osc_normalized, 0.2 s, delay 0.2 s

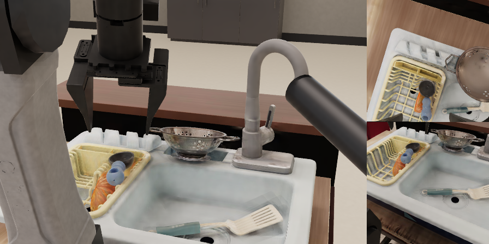R 236 44 160, 27 15 -95, 33 -94 -6, 74. Camera -282 -220 392, 88 29 -37, 32 -95 0

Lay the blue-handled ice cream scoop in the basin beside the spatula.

[-0.005, -0.001, -0.004, -0.005, 0.008, 0.002, -0.99]
